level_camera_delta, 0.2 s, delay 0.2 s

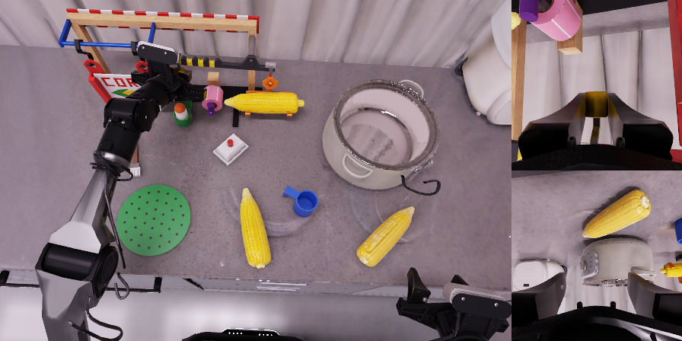R 331 604 57, 12 59 80, -99 -1 16, 72. L -155 601 505, 24 50 83, -96 -1 28, 21. Camera 772, 2 91 40, 100 -2 0

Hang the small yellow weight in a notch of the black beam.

R500500500500500500501 L500509498501500500479
